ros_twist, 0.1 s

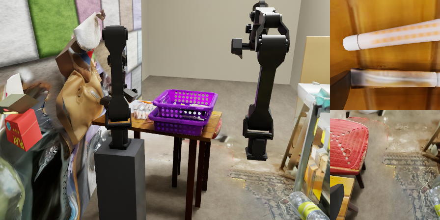R 353 -234 269, 74 0 -67, 0 -100 0, 86. L 278 338 18, 2 12 -99, -98 20 1, 75. Camera -917 -84 456, 93 16 -32, 17 -99 0

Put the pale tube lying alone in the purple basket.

right_twist: {linear: {x: 0.000, y: 0.000, z: 0.000}, angular: {x: 0.00, y: 0.00, z: 0.00}}
right_gripper: {position: 0.086}
left_twist: {linear: {x: 0.003, y: -0.030, z: 0.215}, angular: {x: 0.00, y: 0.00, z: 0.00}}
left_gripper: {position: 0.034}
